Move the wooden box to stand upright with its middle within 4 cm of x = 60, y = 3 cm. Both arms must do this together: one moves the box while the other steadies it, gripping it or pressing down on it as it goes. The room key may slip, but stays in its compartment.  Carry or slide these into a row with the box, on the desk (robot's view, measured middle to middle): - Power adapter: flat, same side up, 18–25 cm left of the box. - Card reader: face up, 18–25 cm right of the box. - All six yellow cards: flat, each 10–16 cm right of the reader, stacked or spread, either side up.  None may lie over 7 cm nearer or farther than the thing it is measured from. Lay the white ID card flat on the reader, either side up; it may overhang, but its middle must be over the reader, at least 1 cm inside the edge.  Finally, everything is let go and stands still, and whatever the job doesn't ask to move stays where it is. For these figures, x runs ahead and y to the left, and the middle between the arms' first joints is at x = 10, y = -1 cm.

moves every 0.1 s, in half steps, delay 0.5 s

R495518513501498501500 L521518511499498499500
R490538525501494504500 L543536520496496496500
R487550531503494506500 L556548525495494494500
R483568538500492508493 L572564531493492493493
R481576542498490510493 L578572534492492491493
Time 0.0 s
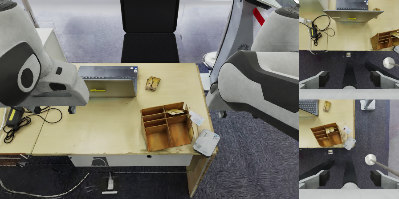C550 R561617332500600498600500500078e564530218 L437614333499600503600501502079e438531216

R481574539497490511500 L572568534492492491500
R481576542497490511500 L572568534490490493500
R481576545498490513500 L575566537490490493500
R481568542500492511500 L569558537490490493500
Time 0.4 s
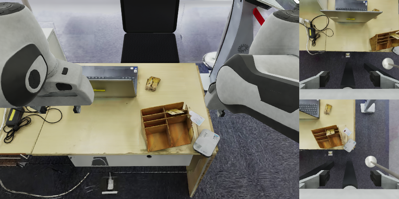C550 R561619335500600502600500501074e564529220 L440617335500600503600500503076e438530219

R483570543500492511493 L573560538492492491495
R481572545498490510493 L576562541491490490495
R483566543498490510500 L572560537492490491500
R482568549498490510500 L575562537490490493500
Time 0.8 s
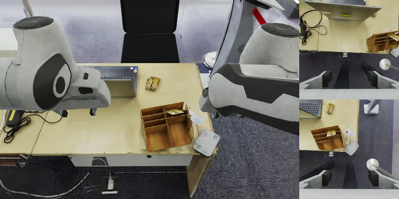C550 R559628340497600503600503506070e564526230 L450626339503600501600497506070e438526229

R482572552498492510500 L576566539490490493500
R485568549498492510500 L572560537492490491500
R485572549498492510493 L575564537492490491495
R485574549500490508493 L576566539491490490495
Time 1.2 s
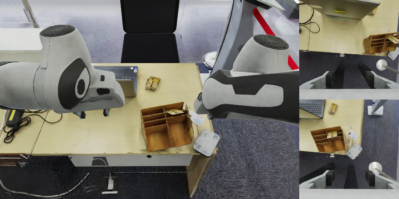C550 R556636345493600505599507510060e565524241 L459633343507600499599493509061e440524241

R485570546500492508500 L574562536492490491500
R487572545500490508500 L575566537492490491500
R487572545501490507500 L578568537492490491500
R488566541500492506500 L569562534492490491500
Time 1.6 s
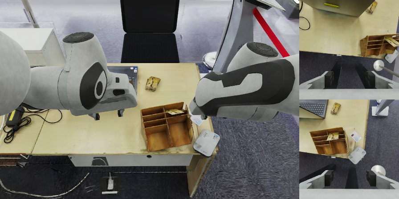C550 R554644350489599506599510514059e564524253 L469641348510599496599491513062e442524254

R489570538500494503496 L571568533492490491496
R489570535 L567570531492490491500
R489560529500496503500 L557560524493490493500
R488558525 L549560518493492495500
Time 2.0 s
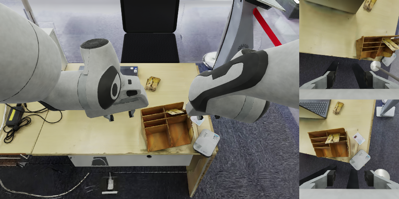C550 R552652356484598507597515518055e562525265 L478649352514599494598487516055e445526266

R488554519 L539556513494494497500
R489550515 L534552510497496497500
R492542512 L528540507
R494540511 L524536502
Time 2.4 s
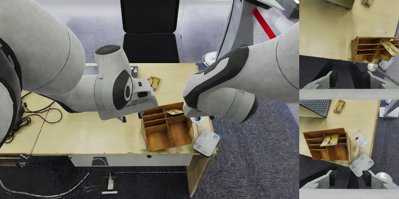C550 R551660360482598507597516521048e560527275 L486657356517598492597484519048e448529277

R497536511 L520532501
R498534510 L518530499
R497534508 L518530499
R497534508 L518530499
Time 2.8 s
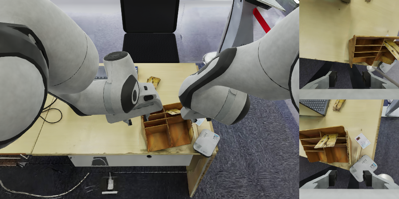C550 R549665361481598507596517521049e558530282 L490664358518598491597484520049e450532285

R498534507 L518530499
R500532508 L517528501
R502526509 L514522501
R502522509 L514516501
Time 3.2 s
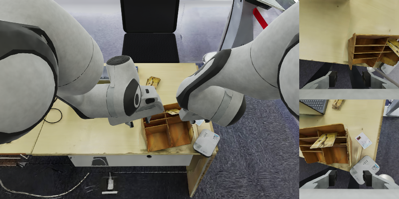C550 R548668362481598507596517522049e557531285 L492667358518598491597484520049e451534288

R502518509 L514512501
R504518507 L514510501
R504518507 L514510501
R503518506 L513510499
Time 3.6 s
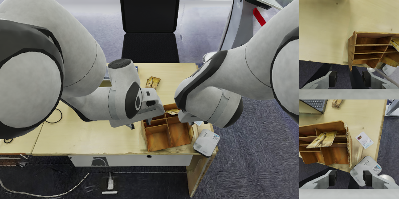C550 R548670362482598507596517522049e557532286 L492670358518598491597484520049e451535289

R503518506 L511510500
R503518506 L507508502
R503518506 L504506502
R504518507 L503504500
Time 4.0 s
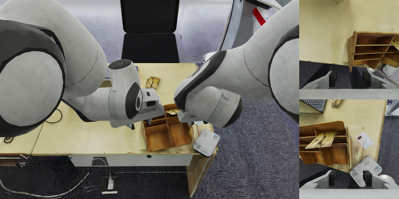C550 R548670362482598507596517522049e557532287 L492670358518598491596484521049e452536290

R505516506 L503504500
R504512504
R501508504
R500504503
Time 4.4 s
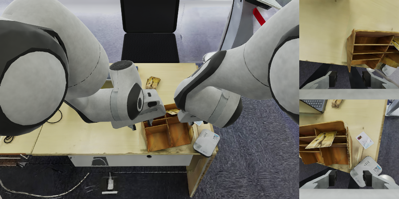C550 R547671362481598507596517522049e557533287 L494671358519598490596483521049e452536291

R500504503
hold
hold
hold
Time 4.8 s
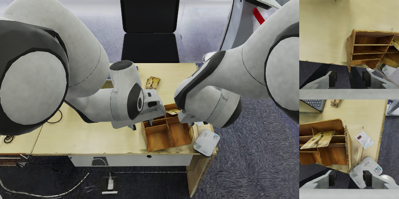C550 R548672363481598507596517522049e557533289 L494671358519598490596483521049e452536291

hold
hold
hold
hold
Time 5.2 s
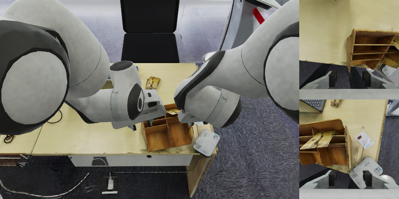C550 R548672363481598507596517522049e557534289 L494672358519598490596483522049e452536291

hold
hold
hold
hold
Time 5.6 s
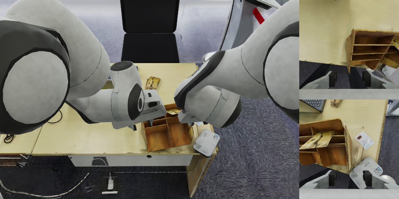C550 R548673363481598507596517522049e557534289 L494672358519598490596483522049e452537291

R498520504 L506520497500498500500
R497540508500496500500 L513540496500496500500
R497540508 L513540496
R495550510 L514550495
R494550508 L511548498
R493546510 L510544499
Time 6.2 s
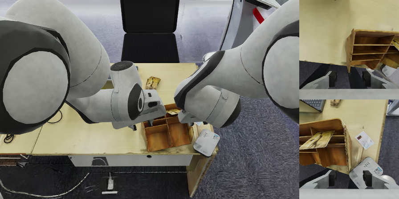C550 R548673363481598507596517522049e557534290 L494672358519598490596483522049e452537292

R495532507 L507532502
R495526507 L507526502
R495522507 L507522502
R497518506 L507520502
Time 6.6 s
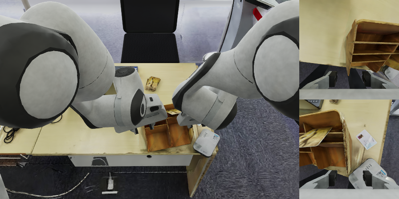C550 R547678364481598506596517523049e556537295 L496678357519598491596483524049e454539295

R497518506 L506520500
R497520506 L506520500
R497520506 L506522500
R497518506 L504520502
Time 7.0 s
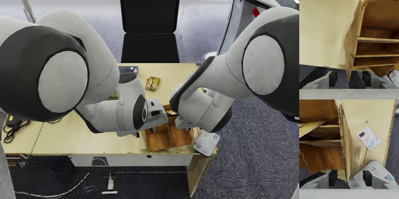C550 R546684364481598506596517523049e556541300 L497683356519598491596483524049e455542299

R498512504 L504514502
R498506504 L503508503
L503502503
R501498504
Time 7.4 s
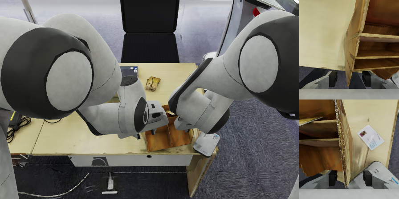C550 R546687364481598506596517523049e556542302 L497686356519598491596483524049e456544301

R501496504
R500498503
hold
hold
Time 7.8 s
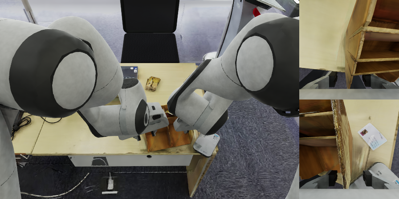C550 R545689364481598506596517523049e556544304 L498688356519598490596483524049e456546302

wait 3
R501498501500500500495 L499500501500502500495
R501498501500500500495 L499500501500502500495
R501498501500500500493 L499500501500500500495
R500498500500500500493 L499500501500500500493
R501498499500500500493 L497500500500500500493
R501498499500500500493 L497500500500500500493
R501498499500500500493 L497500500500500500493
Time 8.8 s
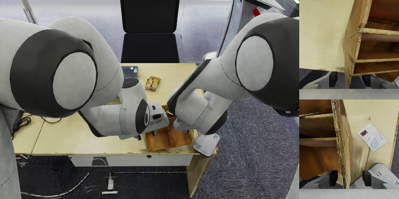C550 R545689365481598506596517523043e556544304 L498688356519598491596483524043e456546302

R501498499500500500493 L497500500500502500493
R501498499500500500493 L497500500500502500493
R501498499500500500493 L497500500500500500494
R499500499500500500495 L497500500500500500493
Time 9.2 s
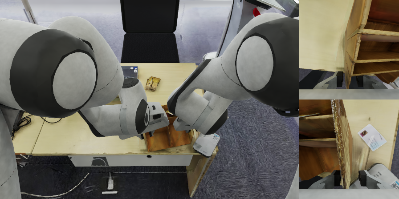C550 R545689365481598506596517523029e556544304 L498688356520598491596483524028e456546302

R501498499500500500495 L497502500500500500495
R501498499500500500495 L497502500500500500495
L496502498499500501495
L496500498499500501495
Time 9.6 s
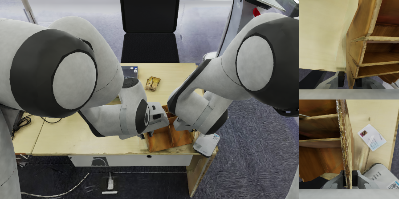C550 R545689365481598506596517523009e556544304 L498688356520598491596483524013e456546302

R501498499500500500506 L496500498499500501495
R501482499 L496484498499500501506
R501466499 L496468498
R493456498500502500500 L487458501499502501500
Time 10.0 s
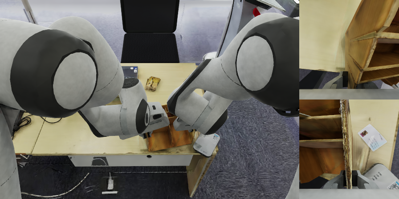C550 R545689365481598506596517523005e556544304 L498688357520598491595483524007e456546302

R485448495 L479448501
R462452491499506499500 L455454501499508501500
R443460485497510500500 L434462499497510503500
R417470478496512498500 L409472499496514501500
R402478476496514498500 L394478497496516501500
R423480478497510497500 L414482495497512503500
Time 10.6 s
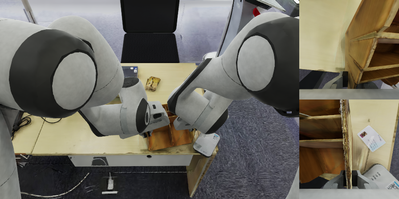C550 R546688366481598507596517523005e556544303 L499686357520598492595482524007e456545302

R422482480499512499500 L414482495499514501500
R420484481499512499500 L414482498500514503500
R433486483499510499500 L425480498500512503500
R421490483499512499500 L414482501498514504500
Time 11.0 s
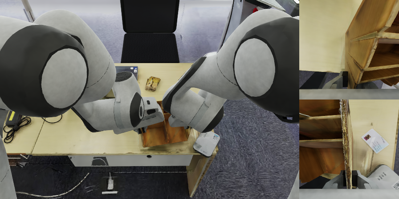C550 R539684366480598508597518519005e553542301 L491684360520598491596482520007e453543300

R417492484499512499500 L411482501498514504500
R428494487499510499500 L421482500498512504500
R433498489499508499500 L426484500498510504500
R442502491497508497500 L436486499498510504500
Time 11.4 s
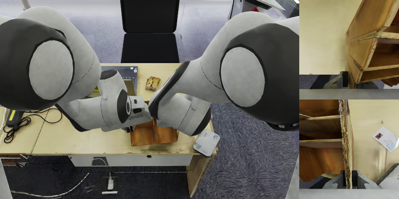C550 R528684364481598509598518513005e548542300 L480684361520597489597481515006e448542301

R449506492497506497506 L442486499498508504500
R459506494499506496500 L453486497500506503500
R465510494 L458488498500506503500
R469512496 L463492498500506503500
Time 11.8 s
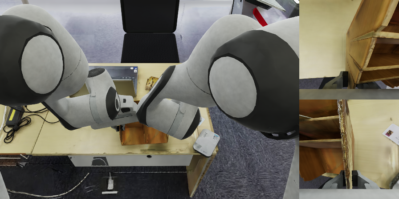C550 R518683363481598510598518507006e543542298 L470684363519597488598482509006e445542301

R473514495 L466494496498506504500
R479518495 L472500496
R485522495 L478504496
R487526495 L480510496
